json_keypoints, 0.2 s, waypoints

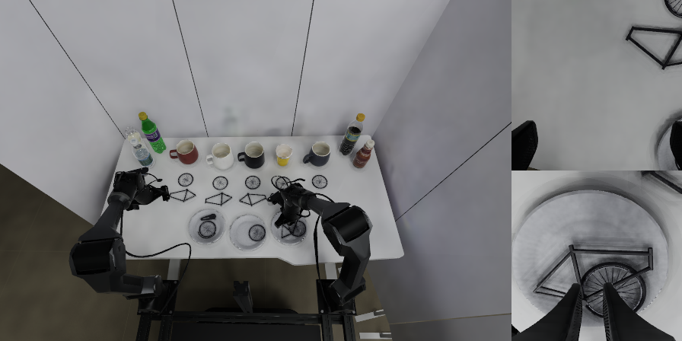R 252 -162 52, -7 -4 -100, 62 -78 -1, 15. L 293 348 145, 15 5 -99, 31 -95 0, 99. Camera -122 -43 1077, 51 1 -86, 1 -100 -1
{"right": {"points": [260.4, -156.3, 171.8, 241.5, -148.0, 52.3, 263.1, -175.3, 52.1]}, "left": {"points": [274.9, 342.1, 263.1, 311.9, 291.5, 144.7, 274.8, 404.8, 144.7]}}

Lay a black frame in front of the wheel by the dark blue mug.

{"right": {"points": [250.2, -151.4, 169.6, 229.0, -146.5, 50.4, 252.8, -171.0, 50.0]}, "left": {"points": [275.0, 342.1, 263.0, 312.1, 291.4, 144.6, 275.0, 404.9, 144.6]}}
